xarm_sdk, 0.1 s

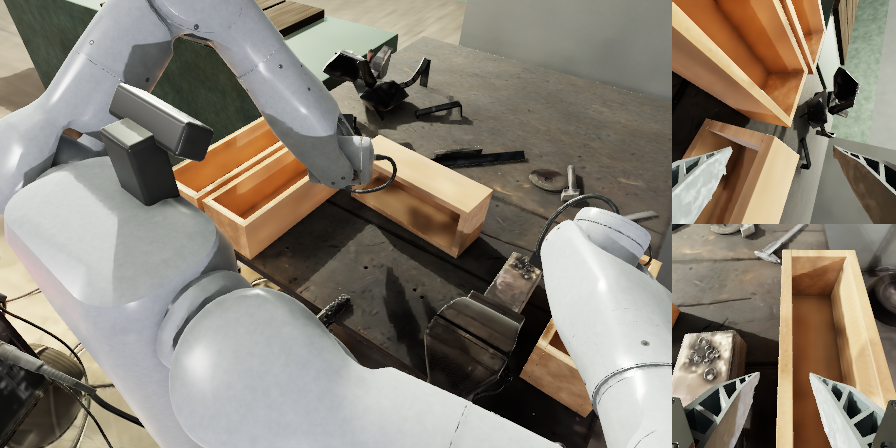R 498 -340 129, 60 1 -80, 2 -100 0, 40. L 529 150 162, 70 50 -51, 40 33 86, 82. Camera -103 -355 706, 55 48 -68, 66 -76 0
right.set_servo_cartesian([498.1, -339.6, 129.3, -179.8, -36.9, 0.8])
right.set_gripper_position(412)
left.set_servo_cartesian([528.9, 150.5, 162.1, 120.8, 1.8, 126.3])
left.set_gripper_position(845)

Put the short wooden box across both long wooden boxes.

right.set_servo_cartesian([498.2, -339.5, 129.4, -179.8, -36.9, 0.8])
left.set_servo_cartesian([537.4, 72.8, 152.4, 113.7, -2.8, 110.9])
left.set_gripper_position(848)
